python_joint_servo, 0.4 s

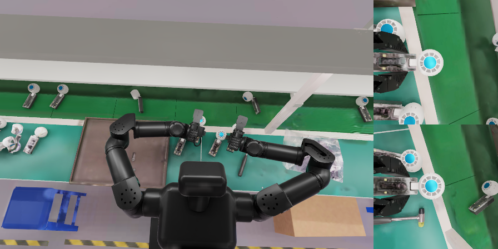R joints -83 -67 108 -137 -135 -11 -76, 376 -228 83, 33 -12 -94, -33 -94 0, 43. L joints -82 30 -101 -108 138 16 70, 431 -18 58, 32 -8 -94, -25 -97 -1, 43. Camera -33 44 1276, 39 0 -92, 3 -100 1
right.servo_j([-1.453, -1.174, 1.890, -2.387, -2.363, -0.186, -1.326])
right.gripper.move(0.043)
left.servo_j([-1.428, 0.523, -1.758, -1.884, 2.402, 0.284, 1.222])
left.gripper.move(0.043)

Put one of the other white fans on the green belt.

right.servo_j([-1.480, -1.179, 1.872, -2.371, -2.396, -0.134, -1.315])
right.gripper.move(0.029)
left.servo_j([-1.442, 0.497, -1.748, -1.800, 2.417, 0.308, 1.192])
left.gripper.move(0.029)
